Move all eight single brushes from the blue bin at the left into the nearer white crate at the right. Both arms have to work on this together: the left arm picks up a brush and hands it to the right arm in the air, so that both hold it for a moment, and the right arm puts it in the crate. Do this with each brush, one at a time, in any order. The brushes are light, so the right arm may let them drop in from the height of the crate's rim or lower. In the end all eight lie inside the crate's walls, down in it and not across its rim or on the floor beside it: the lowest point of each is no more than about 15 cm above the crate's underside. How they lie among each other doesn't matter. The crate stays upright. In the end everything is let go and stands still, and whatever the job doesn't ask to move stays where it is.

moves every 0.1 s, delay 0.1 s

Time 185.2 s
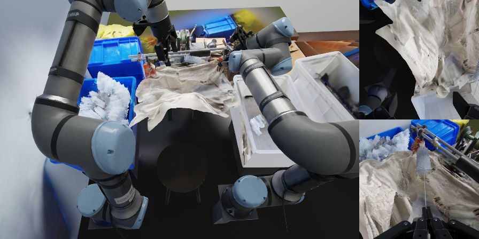C556 R556669442441576528547504588004 L495635410525597493528500596087

R613570529503513507497
R587554519503510506497
R614568513504513507497
R588552507503510505497
R613566498505513507497
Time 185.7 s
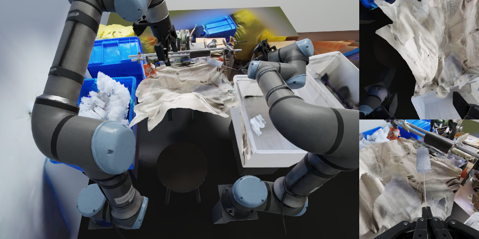C556 R587687448440570538558505582004 L495635410525597493528500596087

R587551496504510505497
R609564485506513506497
R624572471508515507497
R602560473506513506497
R609564461508514506497
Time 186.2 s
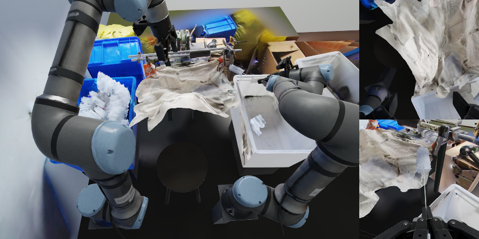C556 R619706444442564550568504574004 L495635410525597493528500596087

R607564452508515505497
R583551459507512504497
R581550453507512504497
R572546452507512503497
R564542453506511503497
